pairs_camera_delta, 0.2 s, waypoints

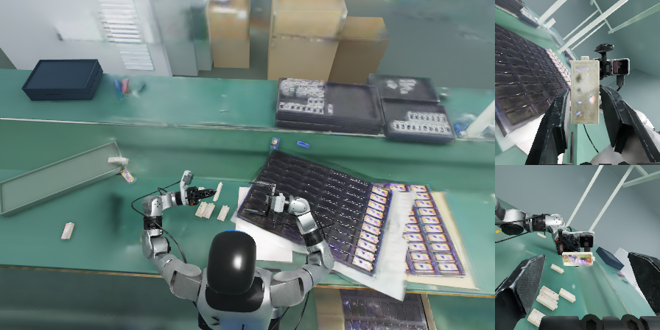R 4 103 928, -98 -20 -9, 20 -98 4, 81. L -114 94 988, 98 -18 -2, -1 3 -100, 27. Camera 1061, 1 -57 -82

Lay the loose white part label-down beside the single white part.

R: position x=+19 y=+0 z=-3 rotation rx=-4.3 ry=+3.7 rz=+1.1 grip=+1 | L: position x=-23 y=+7 z=+19 rotation rx=+0.4 ry=-11.3 rz=+1.0 grip=-27
